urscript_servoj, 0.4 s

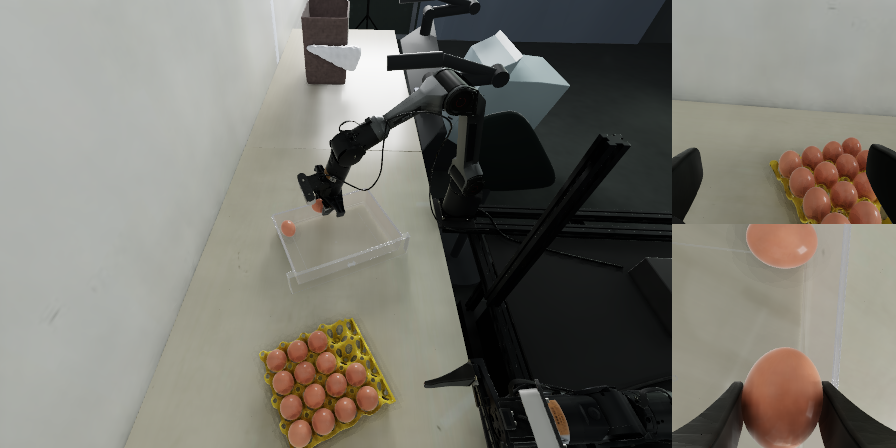R joints 16 107 -71 -15 45 -4, 396 -238 99, 27 -13 -96, 43 -87 24, 41. L joints 6 1 1 -1 10 -2, 185 309 224, 99 8 -12, 9 -99 5, 98. Camera 330 399 736, 3 -66 -75, -100 -5 0
servoj([0.2755, 1.8733, -1.2371, -0.2558, 0.7815, -0.0694]) # right
rq_move(148) # right
servoj([0.1063, 0.0199, 0.0109, -0.0260, 0.1724, -0.0436]) # left
rq_move(0) # left

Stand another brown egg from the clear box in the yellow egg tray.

servoj([0.2837, 1.8481, -1.2180, -0.2691, 0.7509, -0.0584]) # right
rq_move(165) # right
